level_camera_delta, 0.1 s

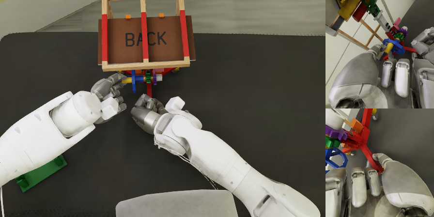R -41 975 355, 2 51 86, 100 -1 -1, 12, tips -45 -81 193, -43 -99 194, -28 -73 100, -8 -77 94, 10 -85 84. L -110 862 379, 72 16 68, -5 98 -18, 13, tips -45 82 191, -45 104 190, -28 77 99, -7 79 94, 11 85 83. Camera 1015, 0 95 32, 100 0 0

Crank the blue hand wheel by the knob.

R500500500500500500488t500500500i500500500m500500500 L499502497500500500487t500499500i500500500m500500500r500500500
